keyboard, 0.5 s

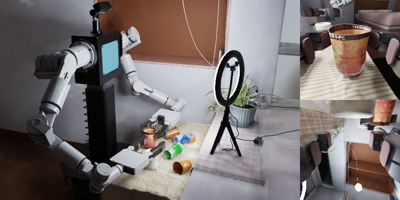R 23 797 1518, 56 -4 83, -83 -1 56, 101. L -10 846 1711, -53 16 -83, -84 4 54, 71. Camera 943, 0 34 94, 100 0 0

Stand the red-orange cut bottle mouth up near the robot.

L> d4 f17 w4 j1 x40
